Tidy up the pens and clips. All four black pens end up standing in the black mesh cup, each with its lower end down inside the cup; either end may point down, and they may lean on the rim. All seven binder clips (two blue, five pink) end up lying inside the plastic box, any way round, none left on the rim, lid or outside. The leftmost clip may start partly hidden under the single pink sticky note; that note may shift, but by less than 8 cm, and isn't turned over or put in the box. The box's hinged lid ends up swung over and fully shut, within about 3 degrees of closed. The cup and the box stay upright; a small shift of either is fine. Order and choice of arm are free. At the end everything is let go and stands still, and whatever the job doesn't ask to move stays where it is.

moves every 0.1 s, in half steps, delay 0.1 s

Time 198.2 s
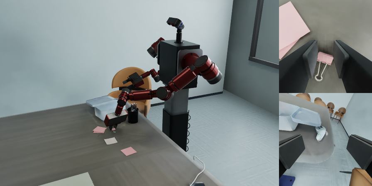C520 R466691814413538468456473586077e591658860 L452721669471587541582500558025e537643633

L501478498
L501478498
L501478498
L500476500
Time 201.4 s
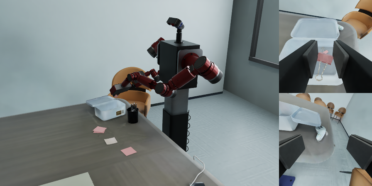C520 R466691814413538468456473586077e591658860 L451684738454567558578500562025e537644655

L502528501e518524526
L504528508
L501528503
L502528501
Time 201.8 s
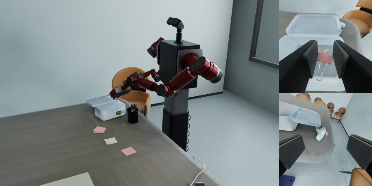C520 R466691814413538468456473586077e591658860 L451690738454567558578500562025e540647659

L500528500
L500528500
L500526500
L502528501e510508514
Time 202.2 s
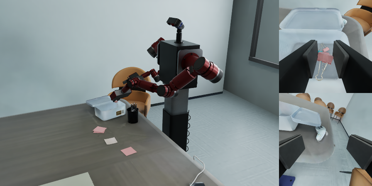C520 R466691814413538468456473586077e591658860 L451696738454567558578500562025e541648660

L502528501e510508514
L503526503
L500526500
L500528500
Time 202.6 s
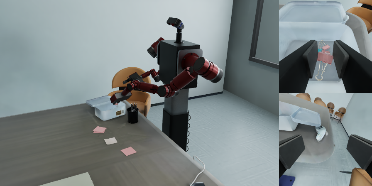C520 R466691814413538468456473586077e591658860 L451702738454567558578500562025e542649662

L500528500500502500490
L502526501
L500524500
L500526500
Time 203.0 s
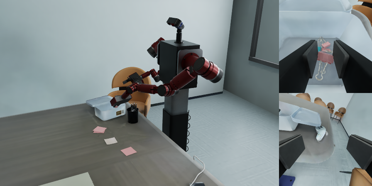C520 R466691814413538468456473586077e591658860 L451708738454567559579500562025e542648663

L499514502500500500514
L499504502500500500506
hold
hold
